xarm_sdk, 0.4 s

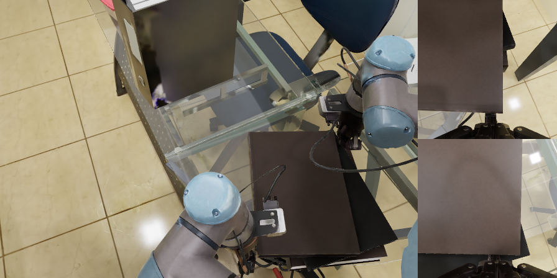R 513 -475 85, 0 0 -100, 93 -36 0, 0. L 361 -158 86, -9 -26 -96, -94 35 0, 0. Camera 204 -3 871, 48 -19 -86, -38 -92 -1
right.set_servo_cartesian([512.7, -474.9, 85.3, -179.8, 0.1, 69.1])
right.set_gripper_position(0)
left.set_servo_cartesian([360.6, -157.6, 85.7, -179.9, -15.9, -110.6])
left.set_gripper_position(0)

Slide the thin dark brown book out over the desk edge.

right.set_servo_cartesian([532.4, -453.2, 85.7, -179.8, -0.3, 77.5])
left.set_servo_cartesian([336.5, -160.0, 85.5, -179.8, -18.6, -102.2])
left.set_gripper_position(2)
